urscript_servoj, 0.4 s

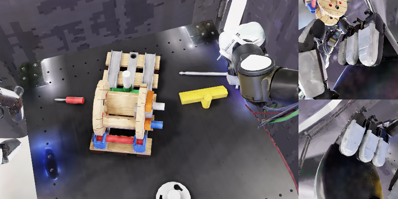R joints -29 -79 85 -73 -49 23, 549 -250 9, 8 17 -98, -94 34 -1, 11, tips 33 88 68, 33 51 73, 25 75 6, 39 75 -6, 52 74 -22. L joints 35 -36 62 31 -33 16, 456 211 182, 0 -65 -76, 91 -32 27, 26, tips 23 -94 69, 22 -41 71, 23 -72 9, 39 -70 -3, 56 -67 -12. Camera 171 74 698, 47 -14 -87, -29 -96 0
servoj([-0.5064, -1.3837, 1.4872, -1.2818, -0.8478, 0.3954]) # right
rq_move(225) # right
set_thumb([0.033, 0.088, 0.068]) # right
set_index([0.033, 0.051, 0.073]) # right
set_middle([0.025, 0.075, 0.006]) # right
set_ring([0.039, 0.075, -0.006]) # right
set_little([0.052, 0.074, -0.022]) # right
servoj([0.6169, -0.6318, 1.0893, 0.5431, -0.5693, 0.2718]) # left
rq_move(185) # left
set_thumb([0.023, -0.094, 0.069]) # left
set_index([0.022, -0.041, 0.071]) # left
set_middle([0.023, -0.072, 0.009]) # left
set_ring([0.039, -0.070, -0.003]) # left
set_little([0.056, -0.067, -0.012]) # left

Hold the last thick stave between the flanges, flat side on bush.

servoj([-0.4337, -1.3336, 1.4008, -1.1269, -0.8967, 0.2599]) # right
rq_move(255) # right
servoj([0.6605, -0.6440, 1.1131, 0.6105, -0.6480, 0.2539]) # left
rq_move(78) # left
set_thumb([0.022, -0.104, 0.071]) # left
set_index([0.021, -0.032, 0.073]) # left
